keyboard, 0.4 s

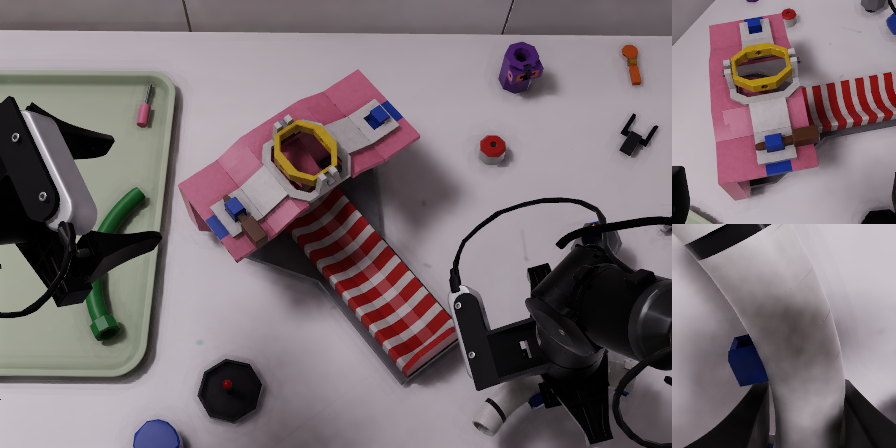R 202 817 230, 14 99 1, -22 2 98, 26. L -174 595 311, 69 61 40, 47 5 -88, 87. Camera 864, -1 90 43, 100 1 0

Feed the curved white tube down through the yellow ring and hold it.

R> a85 r39 w39 i2 e28 j13 x10 L> d12 f22 s37 i11 e21 j24 x7
